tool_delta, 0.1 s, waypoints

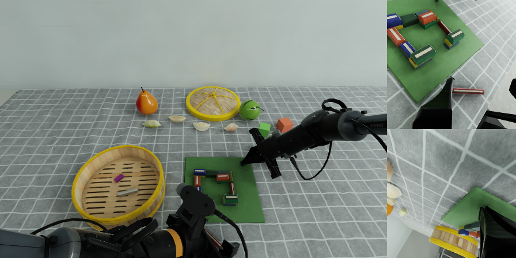R 152 488 380, -60 79 9, 31 34 -89, 0. L 48 459 170, 63 68 37, 69 -28 -67, 86. Camera 507, 0 68 73, 100 0 0

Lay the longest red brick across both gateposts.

R501502501499501500500 L492495508513463508501
